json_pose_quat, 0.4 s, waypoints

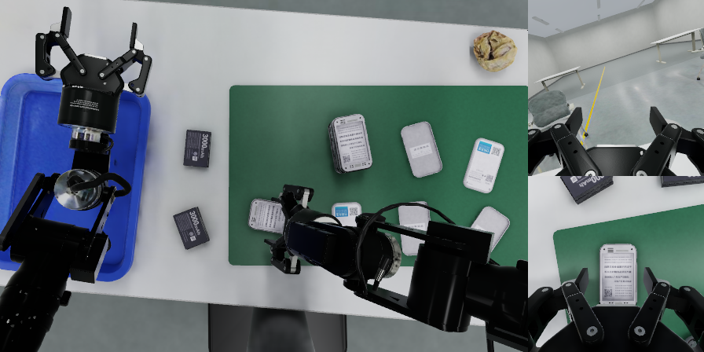R 232 18 50, 5 42 -91, 99 -14 -1, 75. L 536 282 193, 100 -8 -2, -8 -95 -30, 87. Camera 307 31 695, 1 1 -100, 4 -100 -1
{"right": {"position": [0.232, 0.018, 0.050], "rotation": [0.147, -0.737, -0.641, -0.159], "gripper": 0.075}, "left": {"position": [0.536, 0.282, 0.193], "rotation": [0.078, -0.702, 0.135, -0.695], "gripper": 0.087}}

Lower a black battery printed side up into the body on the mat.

{"right": {"position": [0.235, 0.018, 0.089], "rotation": [0.145, -0.736, -0.642, -0.162], "gripper": 0.074}}
